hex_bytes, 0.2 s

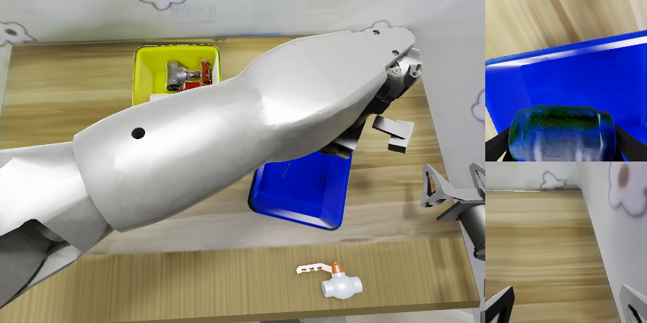R 427 498 115, -2 39 92, 100 -1 3, 89. L 190 482 177, 9 100 -2, -42 2 -91, 69. Camera 605, 5 97 25, 100 -5 0

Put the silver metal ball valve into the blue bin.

8008008008008008000307DB8188A67F37FA81CB18
